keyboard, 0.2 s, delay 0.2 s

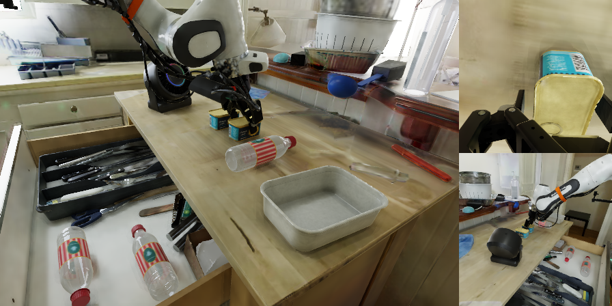R 54 282 689, 25 95 20, -62 0 78, 76. Camera 312, 2 47 88, 100 -4 0

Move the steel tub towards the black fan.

> r30 s1 i1 e4 j1 x1
